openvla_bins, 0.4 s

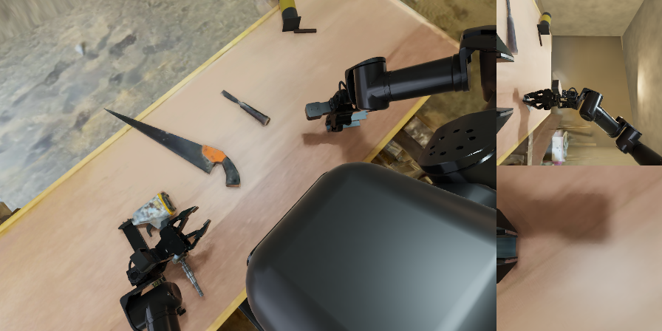R 310 -146 973, 0 28 96, -16 -95 28, 19. L -132 141 723, 71 -69 11, 70 69 -21, 45. Camera 904, 0 -29 -96

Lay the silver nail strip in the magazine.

128 124 112 128 128 128 10 128 128 128 128 128 128 106
